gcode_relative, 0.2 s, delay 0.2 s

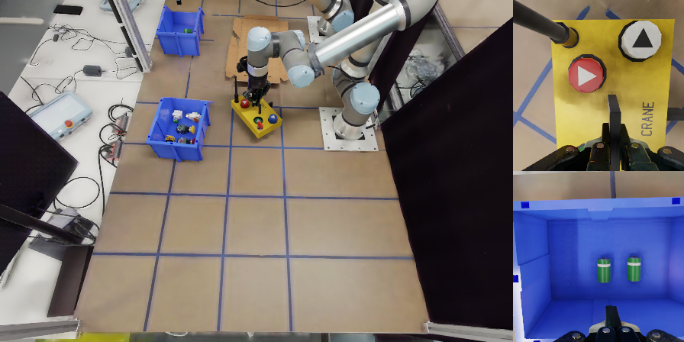R 835 -228 226, -1 1 -100, -3 -100 -1, 0. L 440 349 152, -1 0 -100, -81 -59 0, 10. Camera 465 1133 1020, -3 -46 -89, -100 -1 3

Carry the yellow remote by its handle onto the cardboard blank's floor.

T1 G91 G1 X0.0 Y0.0 Z0.0 A0.0 B0.0 C0.0 S0.1
T2 G91 G1 X0.1 Y0.0 Z4.5 A0.0 B0.0 C0.0 S0.0
